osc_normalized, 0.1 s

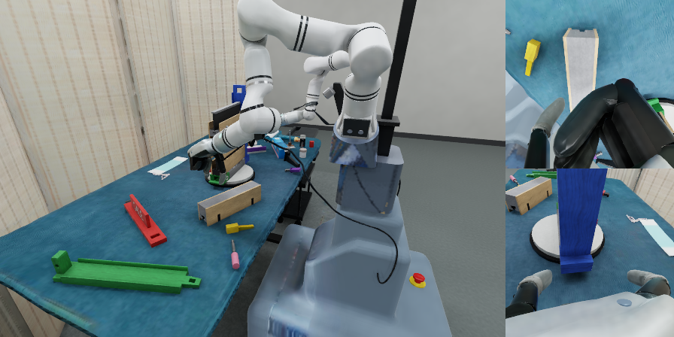R 479 -235 117, 24 85 -46, 97 -20 14, 88, tips -5 73 142, -12 149 152, -15 87 76, -34 79 72, -51 80 66. L 388 269 134, -9 -24 -97, 92 -40 2, 63, tips 5 81 135, 19 137 152, 21 87 84, 37 78 73, 54 80 67. Camera 1 906 486, 34 -85 -40, -93 -37 -1

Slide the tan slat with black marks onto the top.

[0.000, 0.000, 0.000, 0.000, 0.000, 0.000, -0.77, 0.000, 0.000, 0.000, 0.000, 0.000, 0.000, 0.000, 0.000, 0.000, 0.000, 0.000, 0.000, 0.000, 0.000, 0.000, -0.003, 0.010, -0.034, 0.004, 0.002, -0.015, -0.35, 0.000, 0.000, 0.000, 0.000, 0.000, 0.000, 0.000, 0.000, 0.000, 0.000, 0.000, 0.000, 0.000, 0.000, 0.000]
